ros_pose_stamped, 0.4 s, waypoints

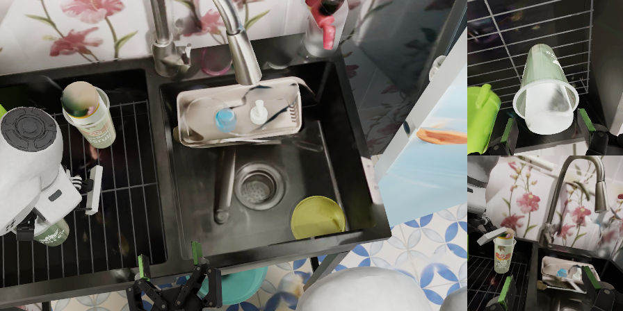R 278 56 347, 100 0 0, 0 -94 34, 88. L 417 308 248, 2 33 -94, -100 9 0, 80. Camera 70 -13 1226, 37 -6 -93, -17 -99 0
right_pose: {position: {x: 0.2776, y: 0.0555, z: 0.3468}, orientation: {x: 0.696, y: 0.120, z: 0.697, w: 0.122}}
right_gripper: {position: 0.0876}
left_pose: {position: {x: 0.4168, y: 0.3077, z: 0.2477}, orientation: {x: -0.665, y: 0.727, z: 0.116, w: 0.123}}
left_gripper: {position: 0.0795}

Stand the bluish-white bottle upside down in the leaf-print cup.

right_pose: {position: {x: 0.2777, y: 0.0559, z: 0.3475}, orientation: {x: 0.696, y: 0.123, z: 0.697, w: 0.121}}
left_pose: {position: {x: 0.3986, y: 0.2992, z: 0.3410}, orientation: {x: -0.665, y: 0.727, z: 0.117, w: 0.128}}
left_gripper: {position: 0.0876}
